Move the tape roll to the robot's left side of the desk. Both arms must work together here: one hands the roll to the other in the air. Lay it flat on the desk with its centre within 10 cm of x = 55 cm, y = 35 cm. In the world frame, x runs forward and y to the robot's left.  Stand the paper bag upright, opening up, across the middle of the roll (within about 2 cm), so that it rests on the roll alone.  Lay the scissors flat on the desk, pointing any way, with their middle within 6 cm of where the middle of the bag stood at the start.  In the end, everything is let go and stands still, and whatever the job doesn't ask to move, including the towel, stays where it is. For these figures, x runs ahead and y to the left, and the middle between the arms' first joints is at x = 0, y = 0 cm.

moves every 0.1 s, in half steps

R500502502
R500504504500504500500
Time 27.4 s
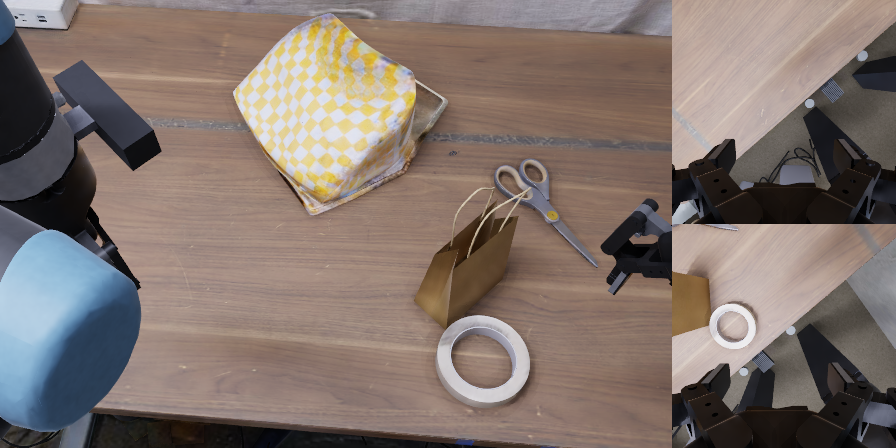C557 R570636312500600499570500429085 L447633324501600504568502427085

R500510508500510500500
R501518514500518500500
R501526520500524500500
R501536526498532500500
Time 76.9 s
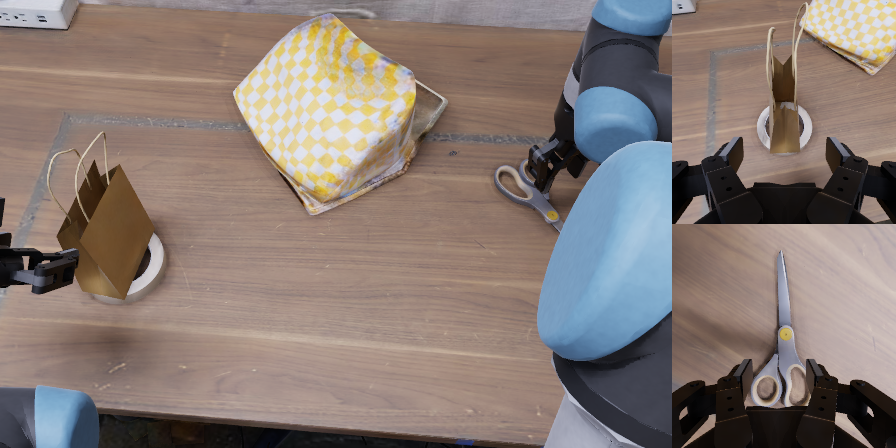C557 R577694393500600500413500451048 L420661345517577562596500474072

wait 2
R498512498
R498524498
R496536496
R496546496
R494550494498498502500
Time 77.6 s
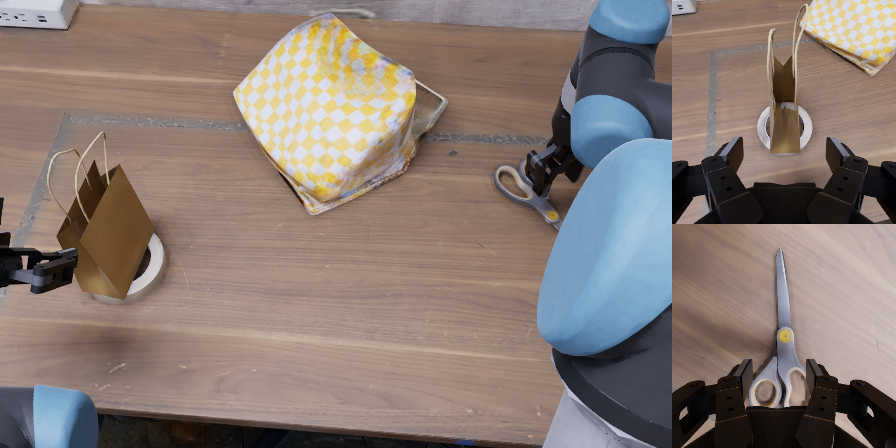C557 R577697393500600500413501451048 L420661345517577562596500474072

R494552494
R494554494
R496544494
R496544496
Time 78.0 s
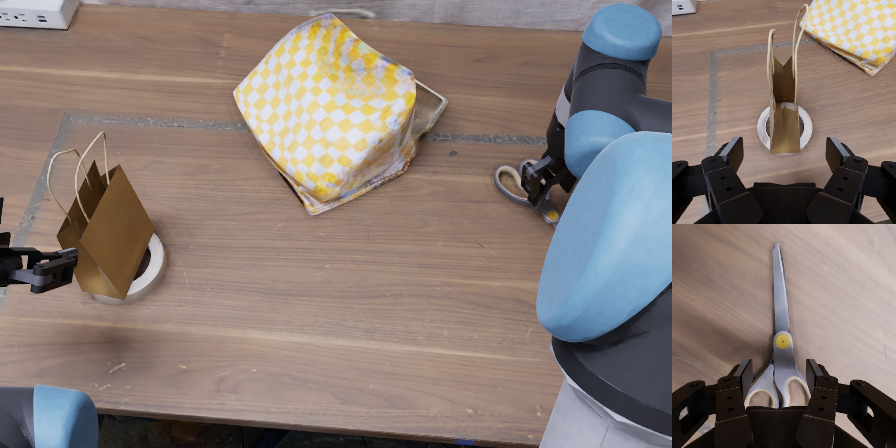C557 R577702392500600500413500451048 L420661345517577562596500474072

R498544496
R498544498
R498538498
R496532500
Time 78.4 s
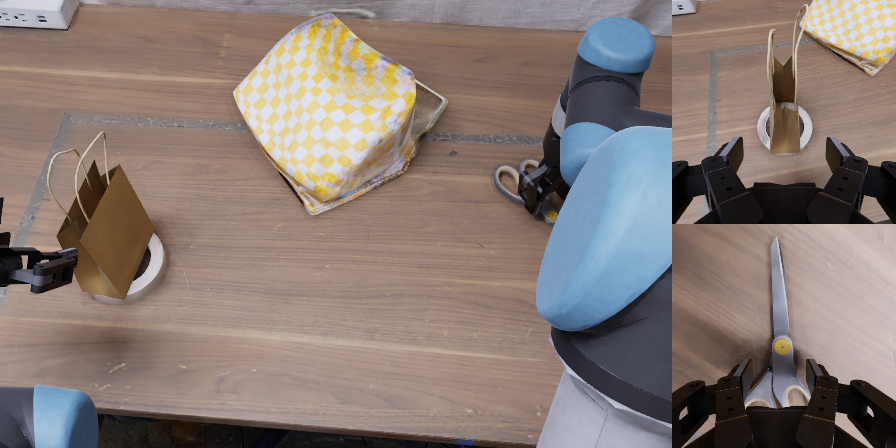C557 R577706392500600500413500451048 L420661345517577562596500474072

R496522500500500500494
R498516500500500500494
R498512498500500500490
R498510498500500500490
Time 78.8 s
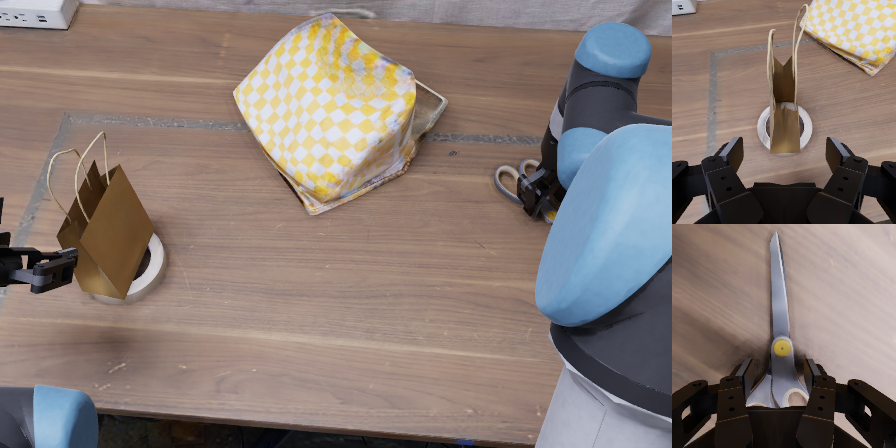C557 R576708393500600500413500451044 L420661345517577562596500474072

R498508498500500500490
R498506498498500500493
R498506498498500500491
R498506498498500500493
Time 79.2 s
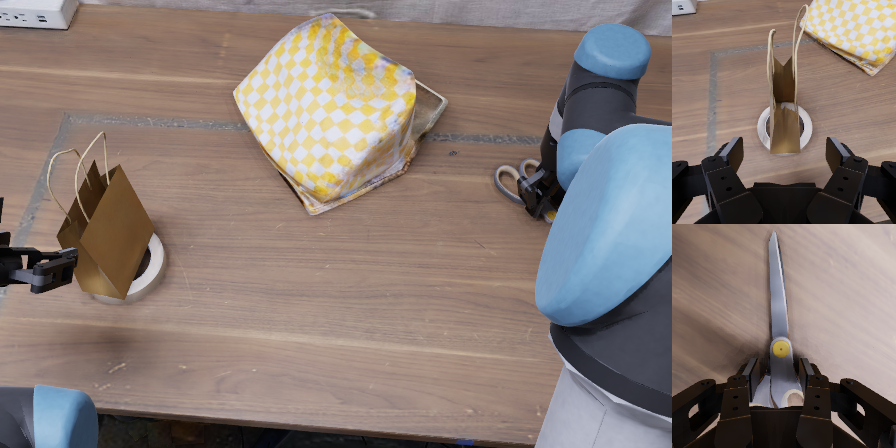C557 R576708392500600500413500451036 L420661345517576562596500474072

R500506498500500500492
R500506498500500500493
R500506498500500500466
R500506498498500500466
